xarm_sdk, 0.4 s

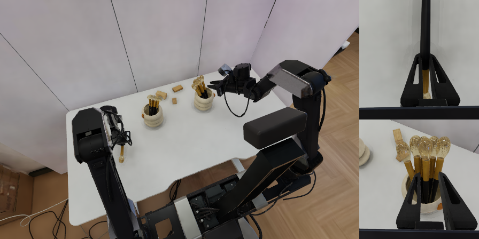R 481 -185 172, 77 47 -43, 50 -86 -3, 26. L 395 308 46, 13 -3 -99, -25 -97 0, 12. Camera -44 193 802, 51 -21 -83, -37 -93 0
right.set_servo_cartesian([481.0, -185.2, 172.3, -176.1, -64.4, 26.7])
right.set_gripper_position(227)
left.set_servo_cartesian([395.3, 308.3, 46.3, 180.0, -7.5, -14.2])
left.set_gripper_position(107)

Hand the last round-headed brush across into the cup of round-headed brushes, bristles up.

right.set_servo_cartesian([477.8, -186.9, 174.4, -175.7, -64.0, 26.5])
right.set_gripper_position(233)
left.set_servo_cartesian([397.1, 308.1, 54.0, 180.1, -8.3, -14.2])
left.set_gripper_position(0)
